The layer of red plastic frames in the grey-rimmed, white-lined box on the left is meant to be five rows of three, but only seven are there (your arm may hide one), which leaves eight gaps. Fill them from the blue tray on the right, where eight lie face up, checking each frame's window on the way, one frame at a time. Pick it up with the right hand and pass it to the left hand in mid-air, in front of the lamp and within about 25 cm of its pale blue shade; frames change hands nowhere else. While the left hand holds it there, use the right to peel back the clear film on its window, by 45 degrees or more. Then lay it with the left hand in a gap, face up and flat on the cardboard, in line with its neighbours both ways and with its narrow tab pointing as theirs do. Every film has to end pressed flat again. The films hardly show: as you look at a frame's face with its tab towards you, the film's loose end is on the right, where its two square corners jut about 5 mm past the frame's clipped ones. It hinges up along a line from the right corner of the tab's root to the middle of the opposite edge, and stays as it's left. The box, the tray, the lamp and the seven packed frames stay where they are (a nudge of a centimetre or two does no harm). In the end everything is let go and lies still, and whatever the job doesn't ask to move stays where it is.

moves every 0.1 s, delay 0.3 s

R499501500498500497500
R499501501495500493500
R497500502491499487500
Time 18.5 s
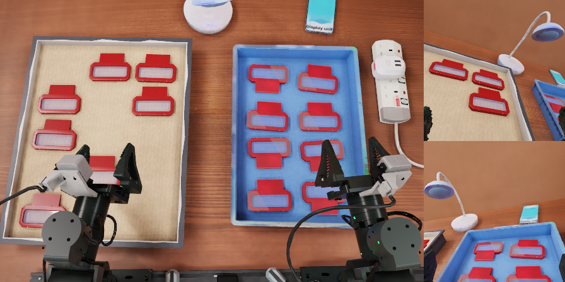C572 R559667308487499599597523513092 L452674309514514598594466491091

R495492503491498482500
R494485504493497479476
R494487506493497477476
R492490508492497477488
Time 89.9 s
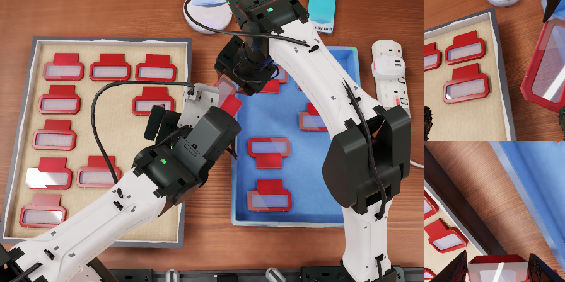C572 R507688346470595505580528446045 L488680325492567574593531482091

R495491503503498503490 L523498513501524503500
R497494501 L514499511501517503500
R498495501 L509506511501511504500
R498496501 L508505513502506502500
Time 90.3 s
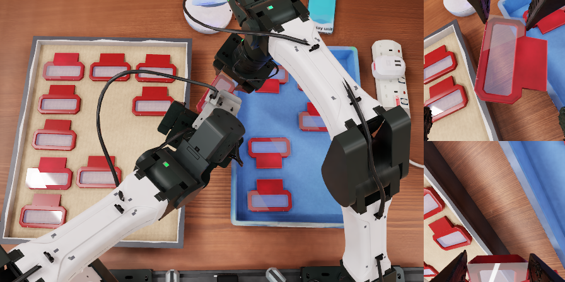C572 R506687347469595506580530448045 L497680324509568572585532459091

R499496501 L505506514502503502500
R499496501 L503505513
R500496501 L502499510503501500500
R501497500 L502496510504500500500
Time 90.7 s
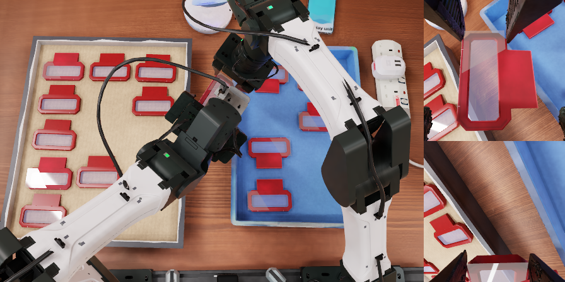C572 R506686347468594506581531449045 L500684328516570570579533449091

R500497500 L502496510503500500500
R501497500 L501500510
R501497499 L501499511503499500500
R501497499 L502495511504499499500
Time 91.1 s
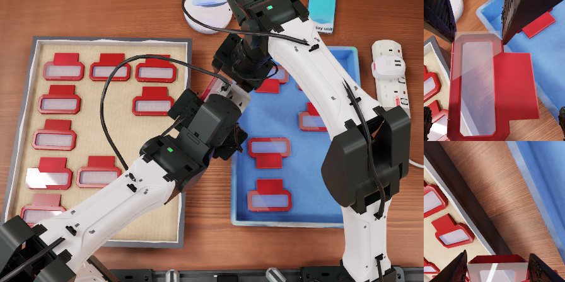C572 R506686347467594506580531449045 L501687330517570569578534447091

R501497499 L502494509504499499500
R501497499 L501494508504499500500
R501497499 L501493507503499500500
R501498499 L500493506503499500500
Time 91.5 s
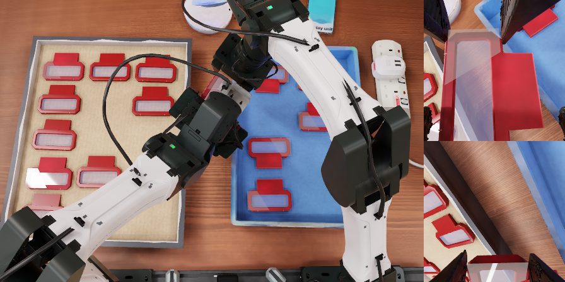C572 R505686347467594506580531449045 L501689331517570569578533447091

L500492507503499500500
L500491506504499500500
R501502499 L500491506504499500500
R501503499 L500491506503499500500
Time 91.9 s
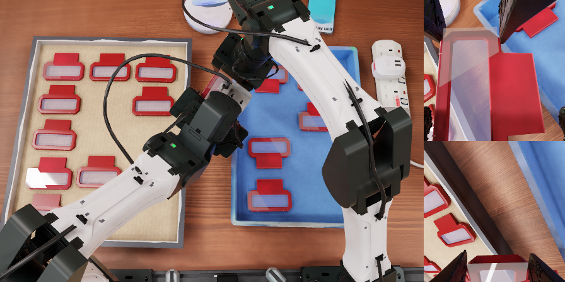C572 R505685347467594507580532450045 L501689332517571569578533447091

R501502499 L500493505503499500500
R501502500 L500492505503498500500
L500494504
L500495503
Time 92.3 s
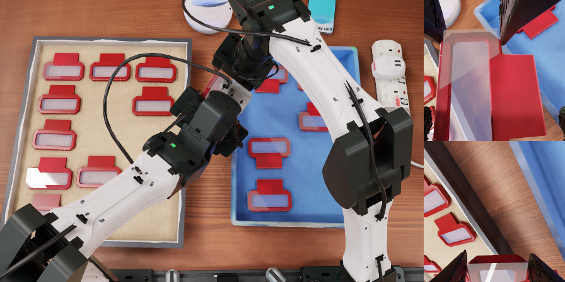C572 R506685347467594507580532450045 L502689332517570569578534447091

L500498501
hold
hold
hold
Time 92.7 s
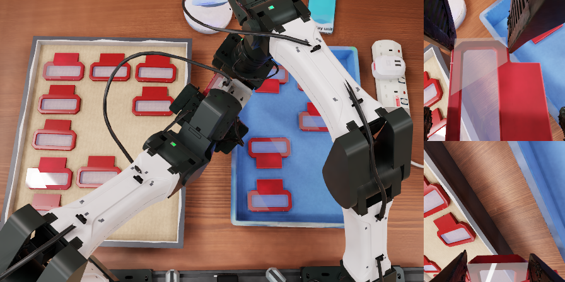C572 R506685347467594507580532450045 L501687333516568571578535449091

hold
L501500500500500499464
L500500500500500500464
L500499500500500500484
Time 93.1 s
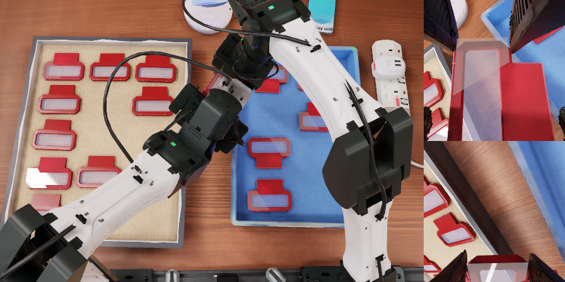C572 R506685347467594507580532450045 L501687333515568571578535449091

R501502499 L500499500500500500485
L500499500500500500485
R501502499 L500499500500500500485
R502501501499500499520
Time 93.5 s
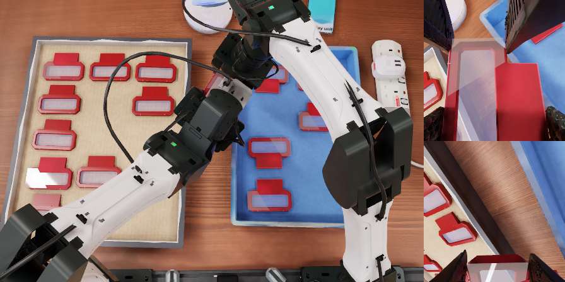C572 R505685347466594507580533450045 L501688333516568571578535449071

R503500503499500499520
R507496512500500499513
R509492521 L500500499499501500490
R512496526504501504500 L499501500496505497490
R514503525504501507500 L499501500492510494490
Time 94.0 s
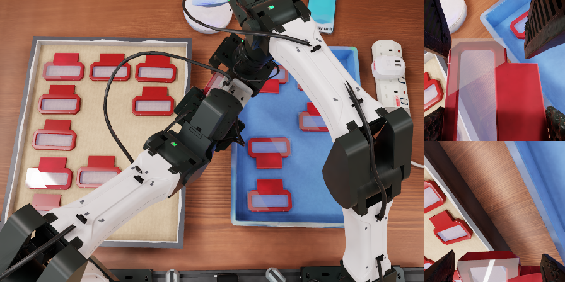C572 R506685346467594504581530449063 L501687333516568571578535449071

R510504515505501513500 L499500501488515490490
R506504501504501518500 L504497499487520487490
R506494488505501522500 L507495498486524485490
R506480484508501524500 L509496497486526484490
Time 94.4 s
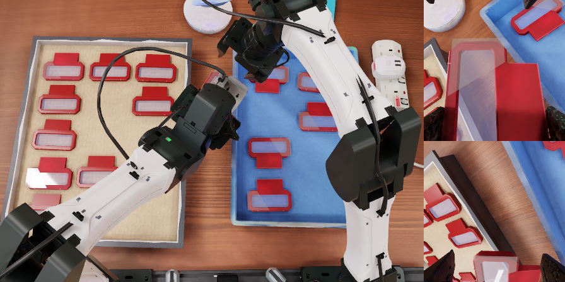C572 R510682354462592512578538450064 L498689335519573566578530445071

R507475481508501525500 L509497497485527484490
R508478479507501525500 L510500496485528484490
R505485478505501525500 L510501496485528483490
R502488478504501526500 L510498496486528482490
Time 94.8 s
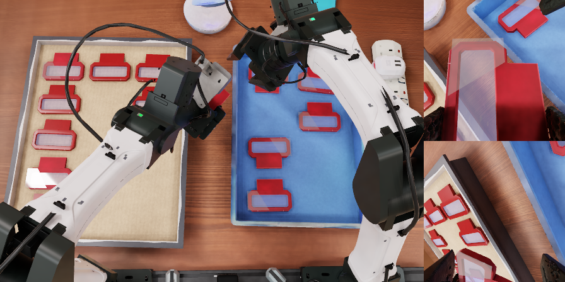C572 R513683351447582520568555452064 L496687336536577553572513432071

R497491479503501525500 L510496495487527481490
R494493480502500523500 L511494495489526481490
R494495483500500519500 L512493495493521483490
R495497486498500516500 L513493496495519484490
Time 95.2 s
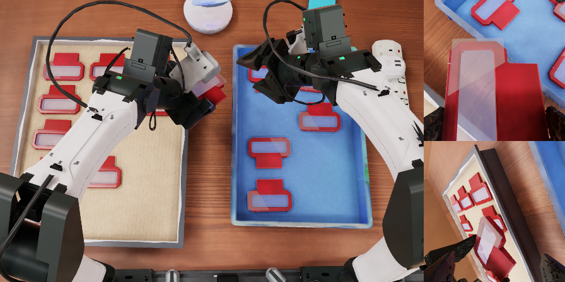C572 R516679347430564531551576460064 L495688337553580528557490419071

R497497490498500514500 L512493494495518485490
R498496493498500510500 L512495495497514487490
R500496494497500506500 L513496494499510490490
R501494497499500504500 L514496492500508492490
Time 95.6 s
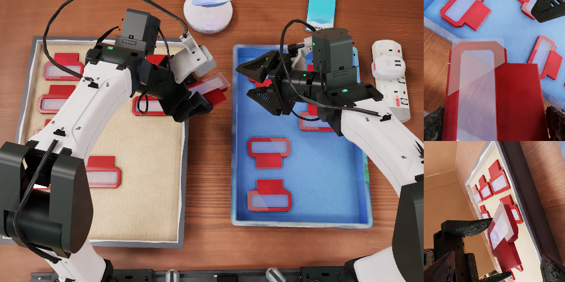C572 R514679343420549535537586464064 L495687336565576508541475412071

R501493498500499503500 L513496492499506493490
R501494499 L511498492498505494490
R501495499 L511498493498505494490
R501496499 L510499493498504494490
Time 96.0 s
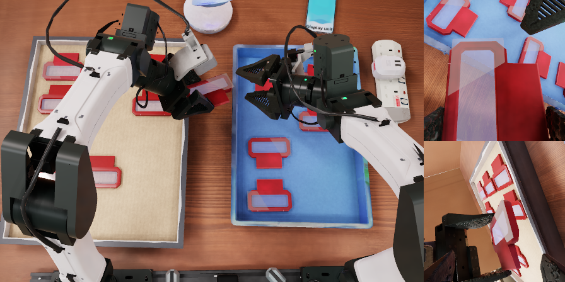C572 R513679341418546535533586461064 L497687336568573503533472410071

R500496500 L509499494498504494490
L509500493498504494490
L509500493498504495490
L507500494498503495490
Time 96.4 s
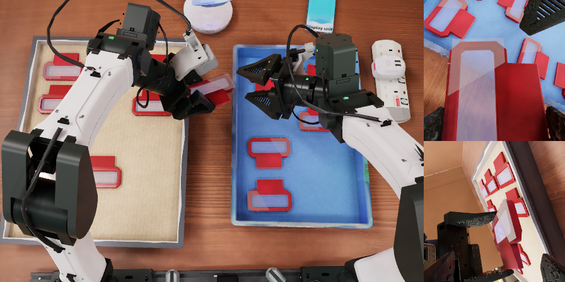C572 R513678341417545534531587461064 L497686336569572502532472409071

L504501496498502497490
L502501497
L500501498
hold
